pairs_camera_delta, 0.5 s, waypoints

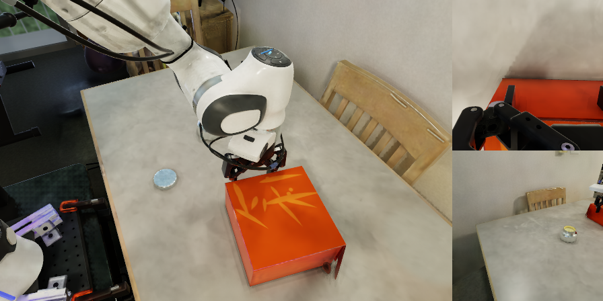R 64 74 738, -3 67 74, 97 -17 20, 87. Camera 673, 0 -67 -75

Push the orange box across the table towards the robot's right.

position x=+1 y=+75 z=-75 rotation rx=+0.4 ry=-8.2 rz=-11.7 grip=+1
